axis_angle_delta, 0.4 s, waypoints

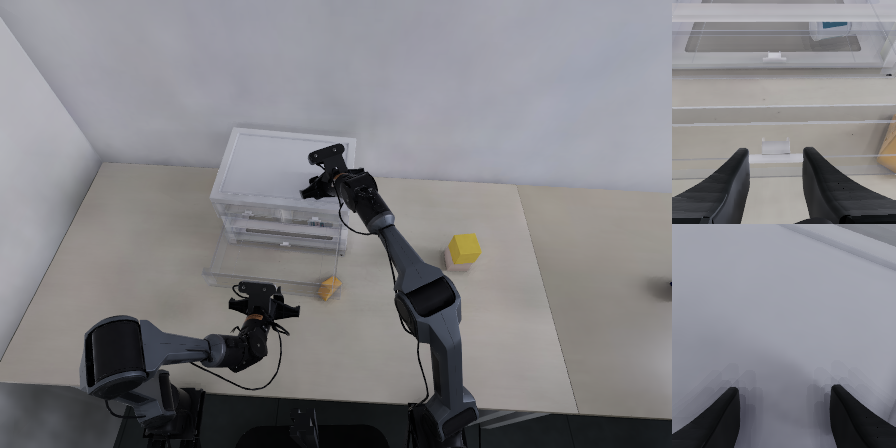R 513 -7 243, 64 36 -68, 49 -87 -1, 50. L 262 106 109, 82 -4 -58, -6 -100 -1, 29. Camera -105 -49 1016, 53 0 -84, 5 -100 3

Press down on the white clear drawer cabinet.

right position: -0.3 0.0 -1.9; rotation: -0.56 0.83 0.04 2.7; gripper: 5.0
left position: 2.8 -0.3 0.0; rotation: 0.16 0.07 0.98 0.2; gripper: 1.8
